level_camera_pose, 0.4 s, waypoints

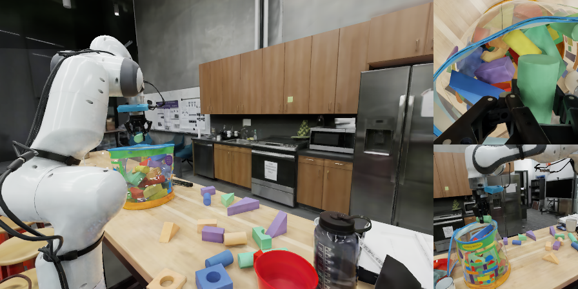R -398 121 1068, 2 100 2, -100 2 -8, 37. Camera 452, 0 15 99, 100 3 0
R401530517502600502400502492037

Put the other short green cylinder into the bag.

R400532522500600500400500492000
